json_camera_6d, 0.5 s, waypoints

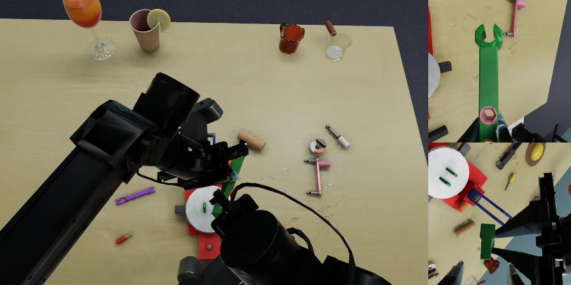R 28 103 505, -32 -24 92, -56 -73 -39, 32. L 25 59 584, 63 33 70, 77 -28 -57, 14. Camera 746, 0 -42 -91
{"right": {"position": [0.028, 0.103, 0.505], "rotation": [-0.764, 0.638, -0.099, -0.561, -0.731, -0.389], "gripper": 0.032}, "left": {"position": [0.025, 0.059, 0.584], "rotation": [-0.014, -0.902, 0.431, 0.774, -0.283, -0.567], "gripper": 0.014}}

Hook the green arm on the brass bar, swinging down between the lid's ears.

{"right": {"position": [0.029, 0.103, 0.505], "rotation": [-0.763, 0.638, -0.104, -0.561, -0.733, -0.384], "gripper": 0.032}, "left": {"position": [0.027, 0.058, 0.583], "rotation": [-0.005, -0.904, 0.428, 0.765, -0.279, -0.580], "gripper": 0.000}}
